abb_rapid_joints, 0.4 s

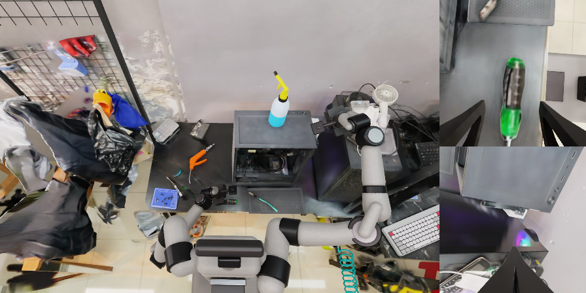R joints 11 114 53 -94 30 -19 -84, 490 -400 573, 42 7 -90, 85 32 42, 0. L joints 13 29 -31 -128 -49 37 -76, 347 5 77, 2 -49 -87, -100 -5 0, 56. Camera -107 11 1437, 50 2 -87, 2 -100 -2
T_ROB_R: MoveAbsJ [11.2,114.3,53.1,-93.9,29.5,-18.9,-84.5], vmax, fine, tool0;
T_ROB_R: g_MoveTo 0.0;
T_ROB_L: MoveAbsJ [13.1,29.2,-30.6,-127.7,-49.2,37.2,-75.7], vmax, fine, tool0;
T_ROB_L: g_MoveTo 55.9;

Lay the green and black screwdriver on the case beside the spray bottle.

T_ROB_L: MoveAbsJ [13.7,28.3,-29.1,-122.3,-47.3,30.7,-73.1], vmax, fine, tool0;
T_ROB_L: g_MoveTo 56.4;
